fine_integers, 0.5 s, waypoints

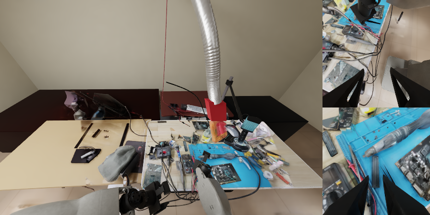R 481 -227 28, 49 -30 -82, -52 -86 0, 34. L 302 38 123, 22 -66 -72, -95 -31 -1, 63. Base. Camera 152 63 814, 78 -2 -63, -2 -100 1
48086,-22723,2789,27445,-7666,8721,3440,30178,3844,12323,20728,-15084,8470,6319,0,0,0

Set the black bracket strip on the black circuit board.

48334,-23449,1623,27300,-7623,8863,3390,30165,3850,12310,20743,-15084,8454,6466,0,-1,-1
